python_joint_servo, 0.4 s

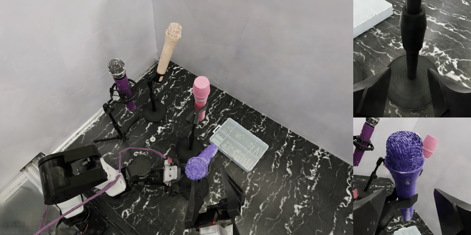R joints 41 81 39 68 -18 -25, 297 13 341, 43 81 40, 63 -59 50, 70. L joints -26 105 21 76 27 4, 317 65 74, 59 -80 -13, -80 -60 1, 53. Camera 149 -3 853, 39 29 -87, 61 -79 0
right.servo_j([0.712, 1.419, 0.680, 1.185, -0.323, -0.429])
right.gripper.move(0.070)
left.servo_j([-0.461, 1.837, 0.361, 1.322, 0.467, 0.075])
left.gripper.move(0.053)

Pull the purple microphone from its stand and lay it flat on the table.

right.servo_j([0.756, 1.545, 0.827, 1.146, -0.266, -0.438])
right.gripper.move(0.066)
left.servo_j([-0.518, 1.909, 0.455, 1.302, 0.400, 0.062])
left.gripper.move(0.048)
